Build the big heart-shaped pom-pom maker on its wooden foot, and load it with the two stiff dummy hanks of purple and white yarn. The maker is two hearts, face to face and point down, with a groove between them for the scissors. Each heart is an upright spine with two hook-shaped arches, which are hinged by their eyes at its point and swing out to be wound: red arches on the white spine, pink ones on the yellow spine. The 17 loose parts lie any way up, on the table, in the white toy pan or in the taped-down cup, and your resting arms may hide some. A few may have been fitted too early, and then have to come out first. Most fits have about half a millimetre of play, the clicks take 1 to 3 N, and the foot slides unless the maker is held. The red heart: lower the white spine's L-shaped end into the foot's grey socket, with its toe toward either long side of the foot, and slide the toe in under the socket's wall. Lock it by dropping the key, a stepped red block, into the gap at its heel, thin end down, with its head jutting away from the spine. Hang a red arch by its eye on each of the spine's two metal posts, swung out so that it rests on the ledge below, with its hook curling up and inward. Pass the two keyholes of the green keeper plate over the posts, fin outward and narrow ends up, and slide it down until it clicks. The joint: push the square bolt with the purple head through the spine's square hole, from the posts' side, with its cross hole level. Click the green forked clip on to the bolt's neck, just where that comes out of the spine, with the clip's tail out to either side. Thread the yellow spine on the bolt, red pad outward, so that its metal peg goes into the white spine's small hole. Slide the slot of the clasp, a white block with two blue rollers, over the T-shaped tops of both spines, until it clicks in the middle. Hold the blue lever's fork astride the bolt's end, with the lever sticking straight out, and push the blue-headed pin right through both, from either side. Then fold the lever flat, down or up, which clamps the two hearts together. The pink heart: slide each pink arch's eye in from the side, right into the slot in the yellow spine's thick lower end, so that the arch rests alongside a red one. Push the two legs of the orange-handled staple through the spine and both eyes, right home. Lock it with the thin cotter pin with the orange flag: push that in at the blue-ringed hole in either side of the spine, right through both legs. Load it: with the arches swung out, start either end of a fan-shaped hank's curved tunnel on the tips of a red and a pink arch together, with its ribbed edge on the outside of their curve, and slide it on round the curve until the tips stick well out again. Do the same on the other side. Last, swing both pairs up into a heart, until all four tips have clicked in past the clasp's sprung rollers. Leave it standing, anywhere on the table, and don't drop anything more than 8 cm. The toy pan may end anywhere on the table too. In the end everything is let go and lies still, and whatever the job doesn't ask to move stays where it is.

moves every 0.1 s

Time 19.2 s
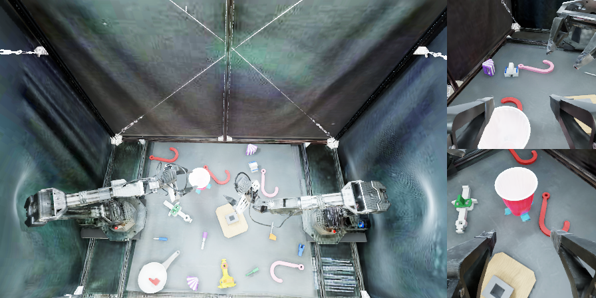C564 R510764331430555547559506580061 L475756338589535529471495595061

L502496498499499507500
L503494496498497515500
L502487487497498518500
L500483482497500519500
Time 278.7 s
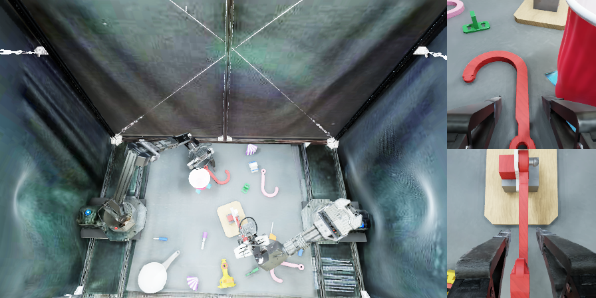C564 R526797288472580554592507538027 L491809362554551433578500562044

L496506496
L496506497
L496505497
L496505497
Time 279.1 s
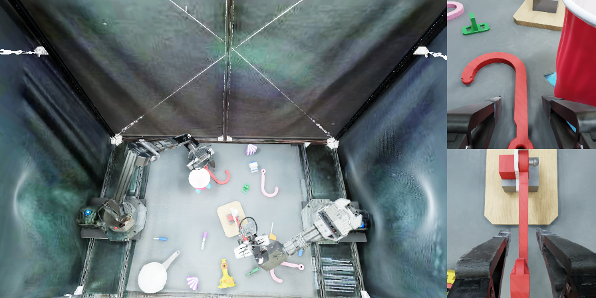C564 R526797288472580554592507538027 L491809362554550433578499562044

L496505498
L496505498
L496505498
L496505498
L496505498
L496505498
L496505498
L496505498
L496505498
L497504498
L496504499
L497504499
L497503499
L497504499
L497503499
L497504498
L497504499
L497503499
L497503499
L497504499
L496505499
L496507499
L496506500
L496506500
L496506499
L496506499
L497506499
L497506499
L496507499
L496506500
L497506499
L497506499
L496506499
L497506499
L496506499
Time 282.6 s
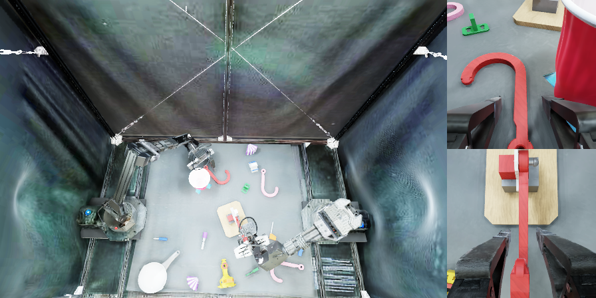C564 R526797288472580554592507538027 L491809362555550433578498562044

L497506499499500502460
L497506499499500502460
L496506499499500502470
L496506499500501502489
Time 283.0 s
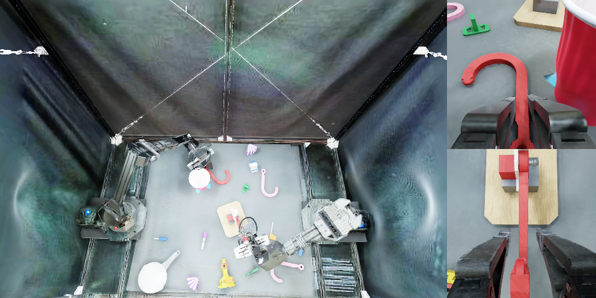C564 R526797288472580554592507538027 L491809362555550433578498562012

L496506499500501502489
L496506500500500502489
L495507500
L496507499
L496507499
L496507499
L496507499
L496506499
L496507499
L495507500
L495507500
L496507499
L496507499
L496507499
L495507499
L496506499
L496492499
L496477499
L497478500
L496470507
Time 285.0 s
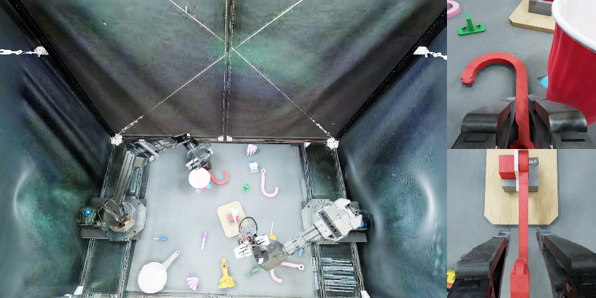C564 R526797288472580554592507538027 L489808361552551432578502562012

L493463514
L497453515502500497490
L503448517503499497490
L507447515503499497490
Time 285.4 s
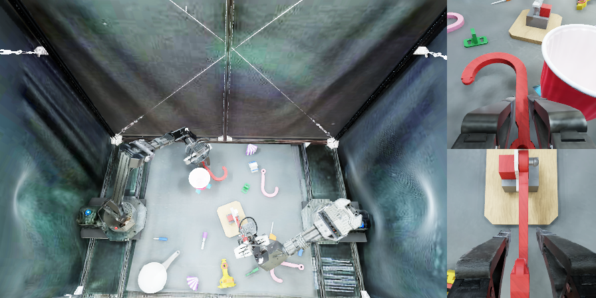C564 R526797288472580554592507538027 L488796363551551431579504561012

L509446510505501497490
L509446505508502498490
L510445503509502498490
R504488492 L512437496514504499490
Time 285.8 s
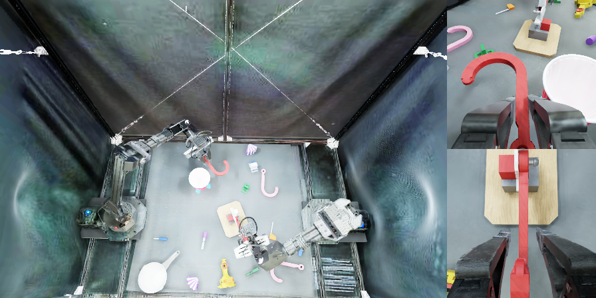C564 R526797289472580554592506538027 L489782365549557434580502560012

R508476483 L513432491518505500490
R511466476 L513431487522505500490
R511463471 L512436485523504500490
R511462471 L511441487524502498490
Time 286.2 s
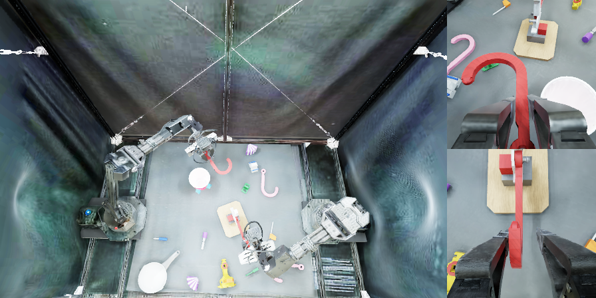C564 R531787282473580554593506538027 L492764361541573446584493554012

R511462473 L510445489524501497490
R510458476499500502509 L509447490524500496490
R510455478499499503509 L508449490524499495490
R494449488497499510505 L507451491524499494490
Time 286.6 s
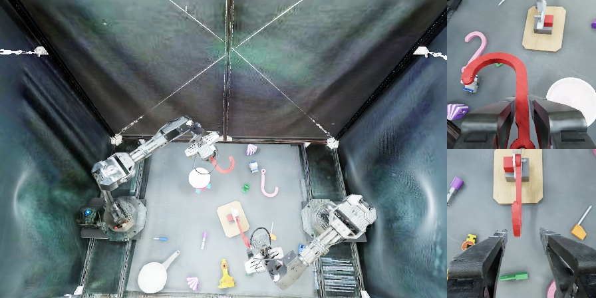C564 R534773275471579554592508538035 L494751357541585468584479550012

R479446498495499516500 L507451491524498492490
R469453506495499517500 L506456493521498491490
R467461511495499517500 L505462494518498491490
R468466512496500516500 L503470495515498493490
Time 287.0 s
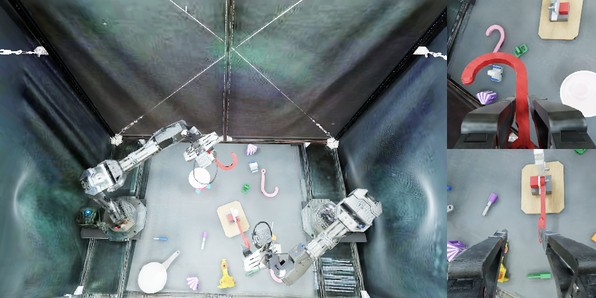C564 R525759276456575549588527538035 L496740355547588490582462543012

R468467513496499515500 L502473495514498493490
R467467513496499516500 L502473494513498492490
R468467514496499516500 L502474494513499491490
R478476509498499511500 L502479496509499493490
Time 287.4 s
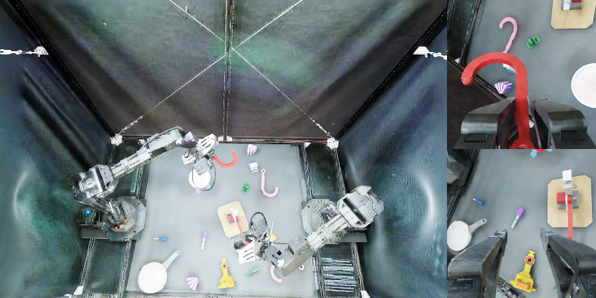C564 R515749281443569545582543538035 L496734353552585504579450537012

R479474510498499511500 L501483495509499493490
R476470512498499513500 L501485496510499492490
R471466516498499515500 L502483494512499491490
R479475513499499511500 L502485495508499493490
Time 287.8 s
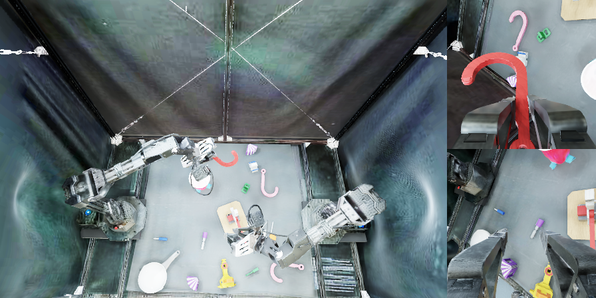C564 R508742285434562543575554538035 L496731352557581515576442530012

R481474512499499511500 L500495494508500493490
R479469514499498513500 L498504493509501491490
R476463517499498515500 L498509492511501490490
R482473513500499511500 L500503493508501492490
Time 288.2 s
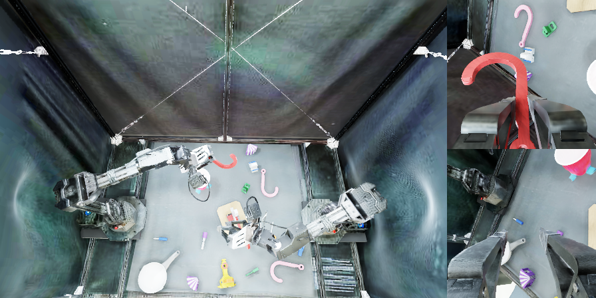C564 R502733290426553541567563538035 L495735350562575523572434522012

R484472514500499511500 L498511495505500494490
R482468515501497512500 L494523495502500496490
R479461519501497515500 L493530493502500496490
R485471515501499511500 L496518495501500496490
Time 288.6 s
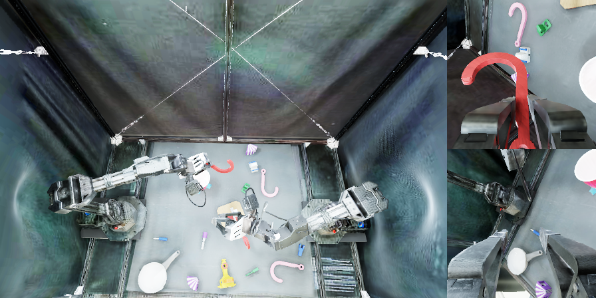C564 R496725295419543540557571540035 L492744348564573525570431518012

R487469514502498511500 L501504497501500497490
R486465515502496512500 L502496499
R484458520503496514500 L503494499
R489469517502498510500 L503494499
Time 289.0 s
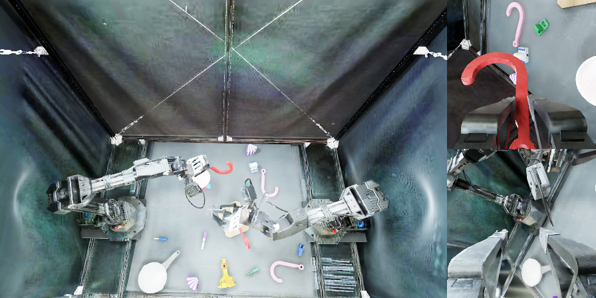C564 R492715301413532538547576544035 L491746348564572526570431517012

R490469515503497510500 L503494499499499497490
R490464515504496512500 L504493499499499497490
R489458520505495514500 L504494499
R493468516504497510500 L503494499
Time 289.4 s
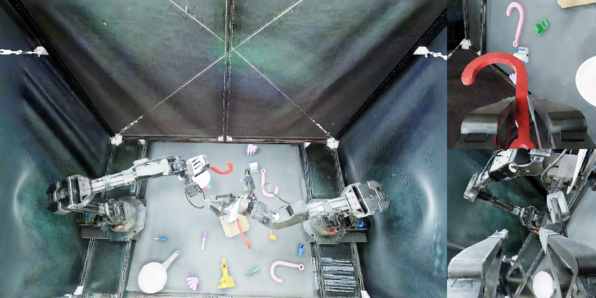C564 R488706306408519535536579549035 L491746348564572526570431518012

R495468515505496509500 L504493500
R494464516506495511500 L504493500
R494458520508494512500 L504494499
R497457524510493512500 L504494499
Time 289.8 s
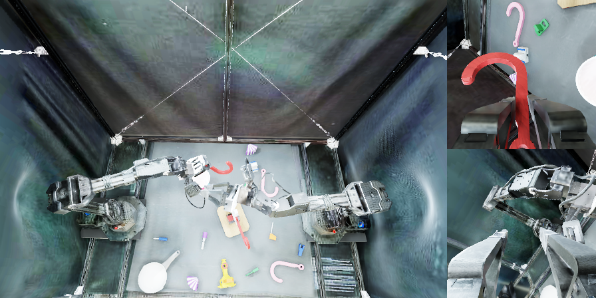C564 R486695312405506530523579557035 L491746348564572526570431518012

R500457523512492512500 L503494500
R501464519510493509500 L504493499
R503467518513492507500 L504493499499500497490
R507466520516490507500 L504493499
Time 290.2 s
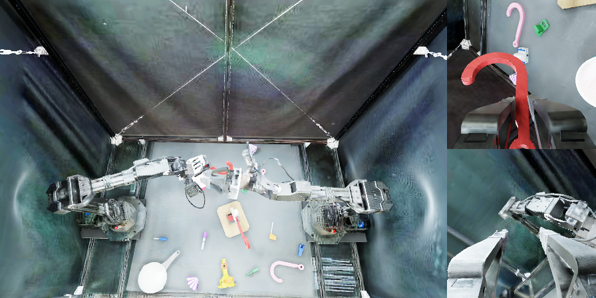C564 R487685319402494520509572569035 L491746348564572525570431518012

R510473523518488504500 L504493500
R514480525518489501500 L503493500
R516493523518489496500 L503494501
R518502522519489493500 L503494501
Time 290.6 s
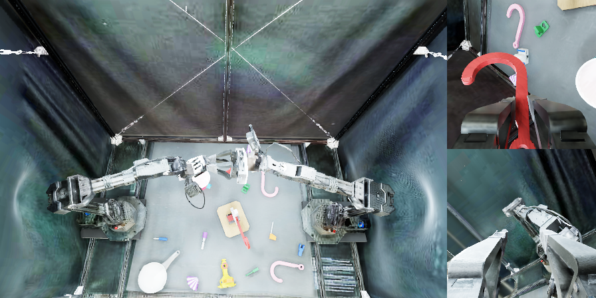C564 R491681328400492504499555583035 L492746348565572525570431518012

R519513522516490490500 L503493501
R521518522514492488500 L503493501
R515512515509495491500 L503494500
R514515513507496491500 L503493501
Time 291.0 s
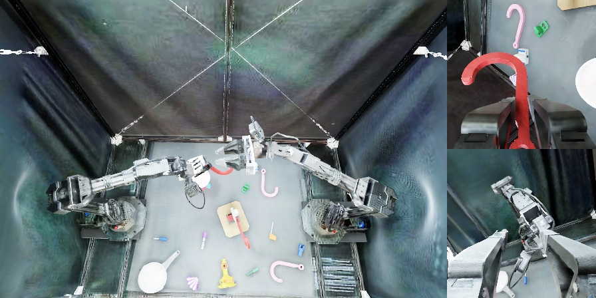C564 R497688335400506495498541591035 L492746348565572525570431518012

R516520515506496489500 L503493501
R517519516505496489500 L503493501
R518523519504498489500 L503494501
R519526518503498488500 L503493501
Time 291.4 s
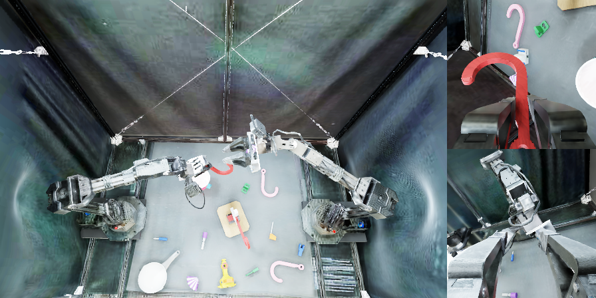C564 R503696340403521492499534594035 L492746348565572525570431518012

R520529517502497487500 L503493501
R520531517501498487500 L503493501
R520533516500499487500 L503494501
R519534515500499487500 L503494501
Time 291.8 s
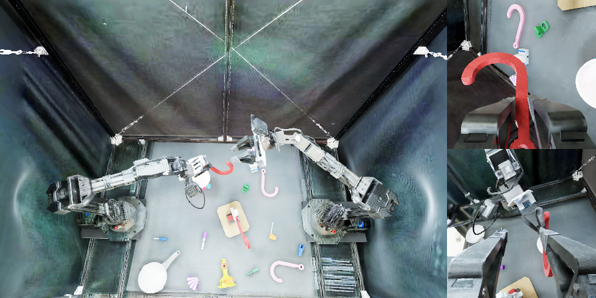C564 R510706345407535490502531595035 L492746347565572525570431518012

R512522510499499492500 L503494501
R511524509498500493500 L503494501
R511531509498500491500 L502493501
R513537511498500489500 L502494501
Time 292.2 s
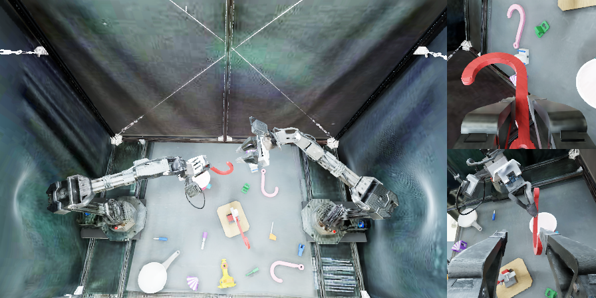C564 R516717348413547490505530595035 L492746347565572525570431518012

R508525509499500493500 L502494501
R497528505499500495500 L503494501
R490535503499500496500 L502494501
R488533501498500497500 L502495501
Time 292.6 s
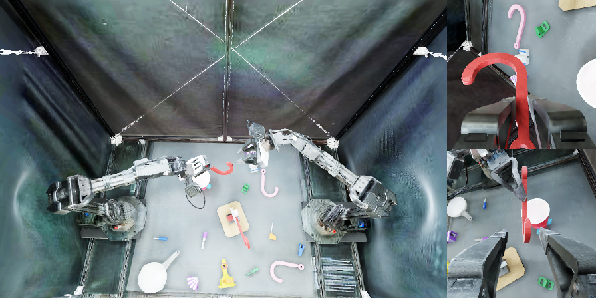C564 R517727351416554491508529595036 L492746347565572525570431518012

R480527497 L502495501
R475521496 L502495500
R474518495 L502495500
R481512496 L502495501
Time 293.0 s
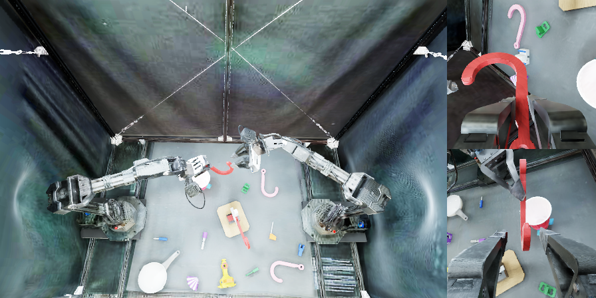C564 R511735350417555490508529595036 L492746347565572525570431518012

R484508497 L502495501
R484508498 L502495501
R483507497 L502495501
R484504497 L501496501
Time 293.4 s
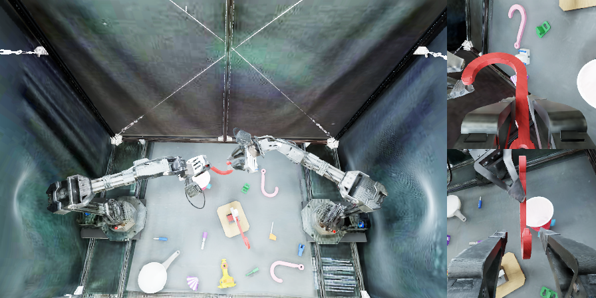C564 R507738349417556490509530595035 L492746347565572525570430518012

R486502498 L502496501
R487502498 L502496500
R487500498 L502496500
R487500498 L501496501
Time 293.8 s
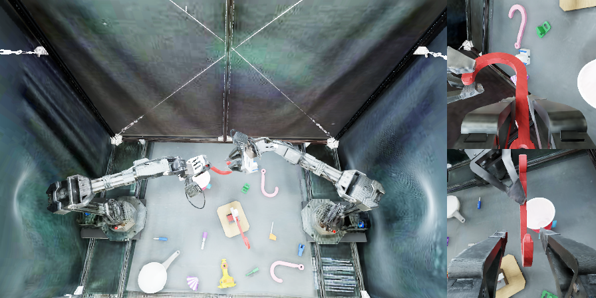C564 R505740349418556490509530595035 L492745347565571525569430518012

R488499498 L501497501
R491498499 L501496501
R492497498 L501497500
R494496499 L501497501
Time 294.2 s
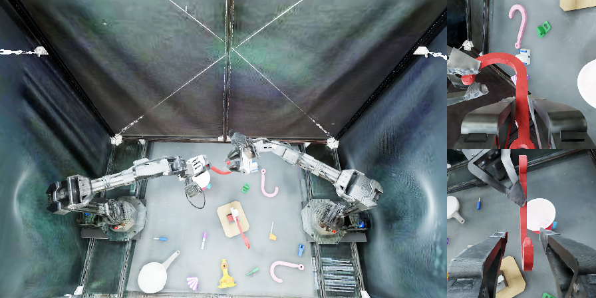C564 R504741349417556490509530595036 L492745347566571525569430518012

R494495499 L501497500
R494496499 L501497500
R494496499 L501497500
R494496499 L501497500
R494496499 L501497500
R494496499 L501497500
R494496499 L501498500
R494496499
R494496499 L501497500
R495497499 L501498500
R497498499
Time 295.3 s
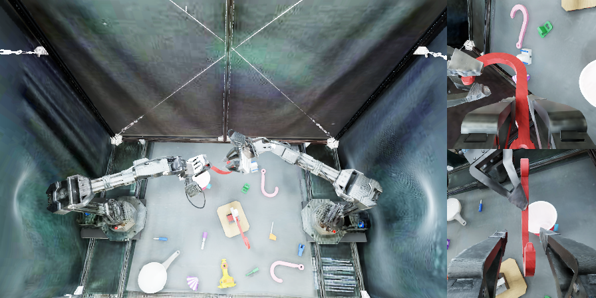C564 R502740348417555489508531595036 L492745348566571525569430518012

R498499500
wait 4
R496505499
R493510499500499501500
R491515498500498502500
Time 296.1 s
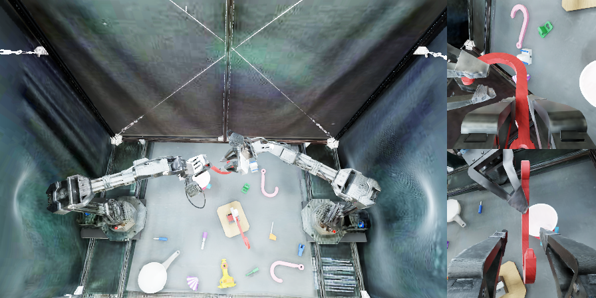C564 R500741348416553489506530595036 L492745348566571525569430518012

R491518498
R495515498
R494512498
R494512497
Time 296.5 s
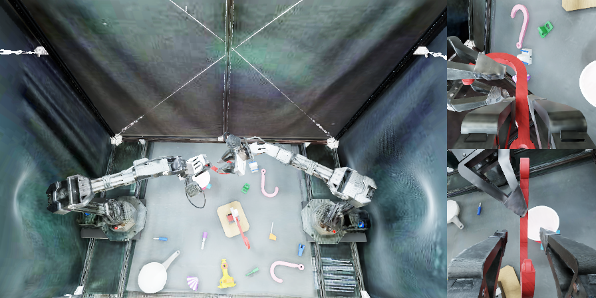C564 R497745348415552489506530595036 L492744348566571525569430518012

R493511497
R493508498
R493505498
R493504499
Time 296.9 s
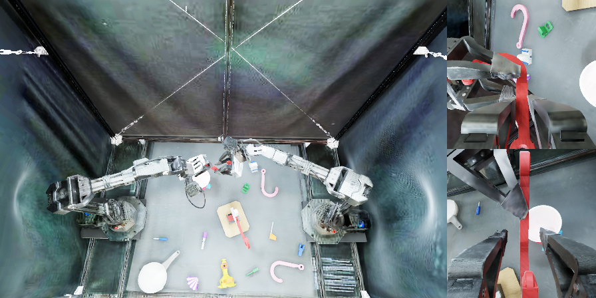C564 R495748347416553488506530595036 L492744348566571525569430518012

R494504499
R496504499
R498501499
hold
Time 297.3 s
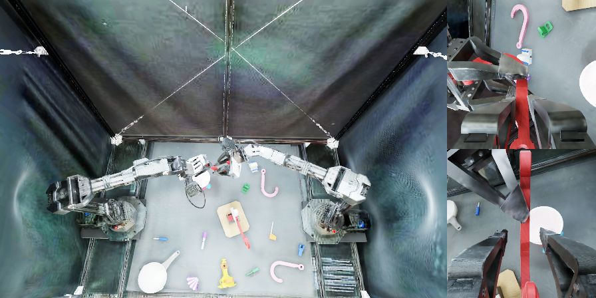C564 R493749347416553488506531595036 L492744348566571525569430518012

hold
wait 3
R500500500500500501465
R500500500500500501465
R501501500500500500478
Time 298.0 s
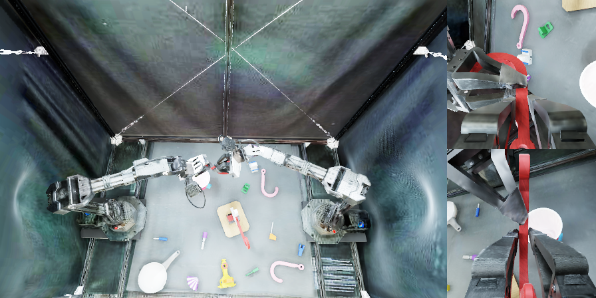C564 R493748347415552489506530595010 L492744347566571525569430518012

R501501499500500500491
R501501499500500500492
R501502498500500500492
R501502499
R501502498
R501501498
R501501498
R501501498
R501501498
R501501498
hold
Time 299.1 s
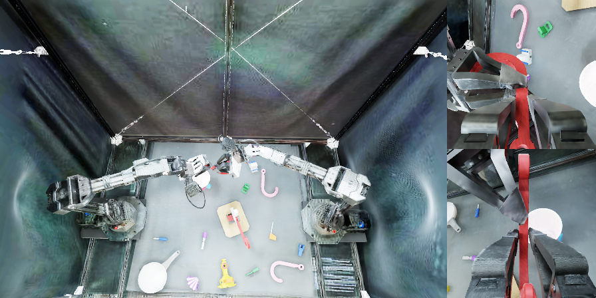C564 R493748348415552489506530595009 L492744347566571525569430518012

R502501499
hold
hold
L500500500501500500514
L500500500501500500512
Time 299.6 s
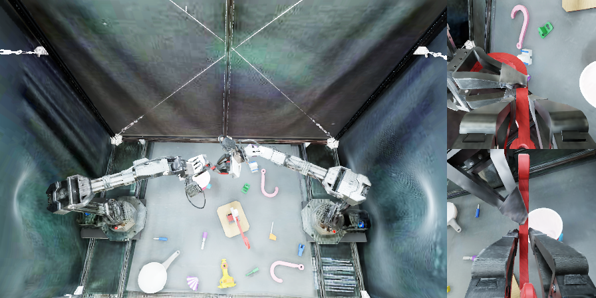C564 R493748347415552489506530595010 L492744347566571525569430518014

L500500500500500500509
hold
R500498501
R500498501
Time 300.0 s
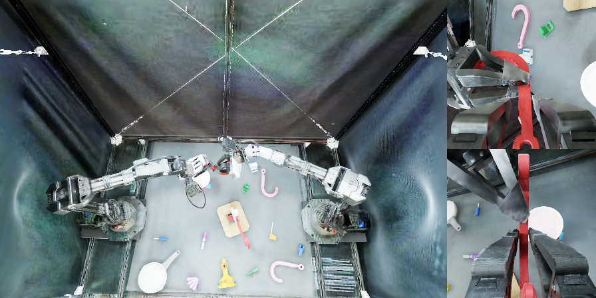C564 R493749347416552488506530595010 L492744347566571525568429518023

R500498501
R499498500
R499498500
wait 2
R500497501
hold
R500498501
hold
R500498501
R500498501
hold
R500498501
R500498501 L490490497
R499498500 L480480492
L482481494
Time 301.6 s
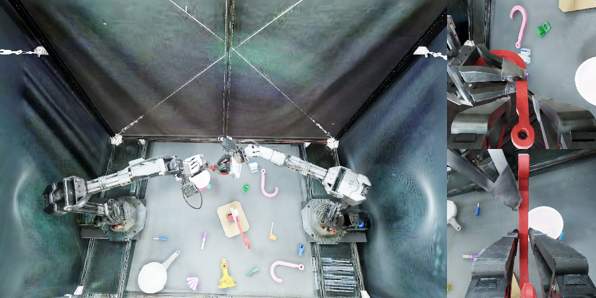C564 R493749347416552489506530595010 L489741346566571525569430518023

R500498501 L483483492498498499500
L482484488496497500500
L483488482490493500500
L487495476485491500500
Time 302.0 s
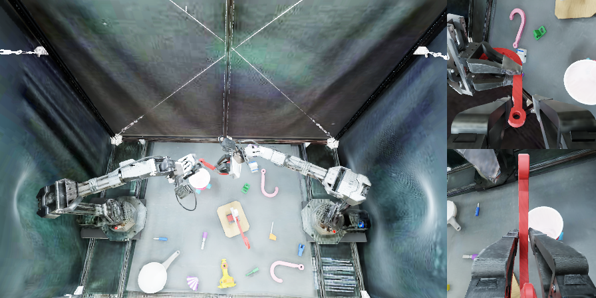C564 R493749347416552489506530595010 L483737342564573523567432529023

R500498501 L490500473483490500500
R499498500 L490502473483489500500
L489501473484488501500
L487502474484488502500
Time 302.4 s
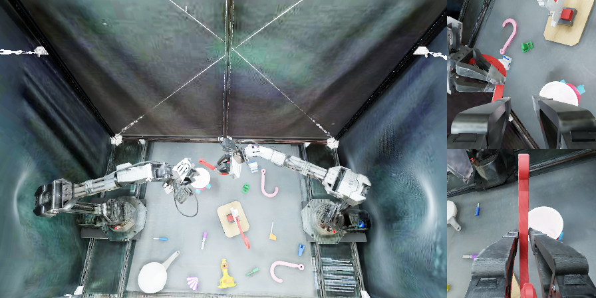C564 R493749347416552489506530595010 L479738333560578517561441553023

R499498500 L486502475484488503500
L486501476484488502500
R504485498500498500491 L487501479487489502500
R509470495501496501491 L489500482489490502500
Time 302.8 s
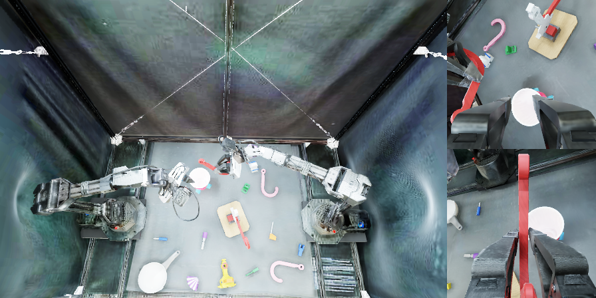C564 R494747346416552487504530595010 L474738325556582511552454572023

R512459494502495502491 L490501484490491503500
R510471498501497501491 L493501490494494502500
R513475496504495500491 L492500489494494502500
R518473494506492499491 L490500486492492502500
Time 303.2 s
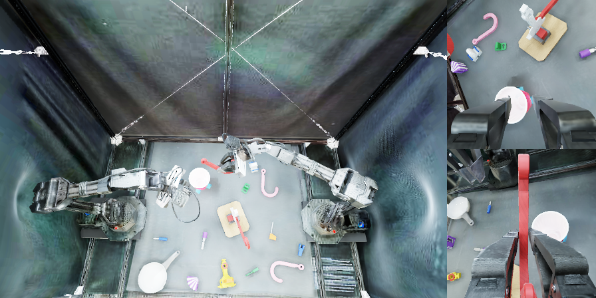C564 R498736342417552482496527596010 L471739320553585508546464581023

R520471492507491498491 L490500485491492502500
R522477491510489497491 L487500484490489503500
R523485490512487496491 L484500482489486504500
R523492490513485495491 L481500480488485505500
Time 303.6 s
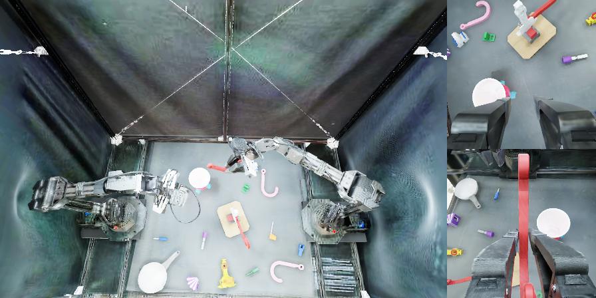C564 R505728337422558476481515597009 L466739314548588504532478592023

R522497492514484494492 L481500480488486505500
R520502493514484493492 L481500483489485505500
R520505495513484493492 L480500483489484505500
R518508495512484494492 L479500483490484506500
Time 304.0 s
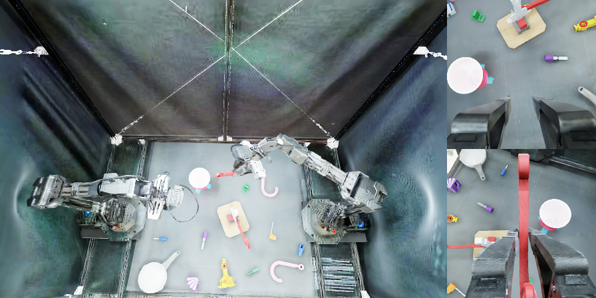C564 R513729334432568472462500592009 L459739308542591500513493599023

R517509495512484494492 L479500484491484506500
R516511496512483494492 L487500491495490505500
R515513495511482494492 L495500497498497502500
R514515495510481493492
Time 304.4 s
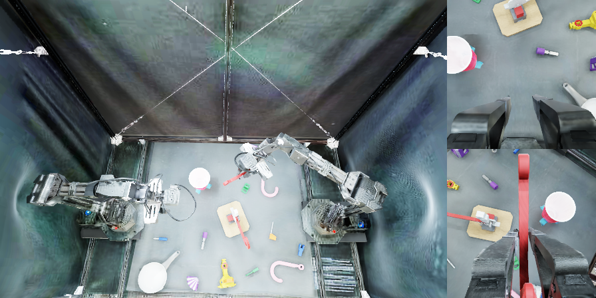C564 R519732332443576469442489581009 L454738304538592499502501600023

R512517495510481493492
R511521496509481493492 L501501502
R510523497508481493492 L501501502
R510524499507481493492 L501501501
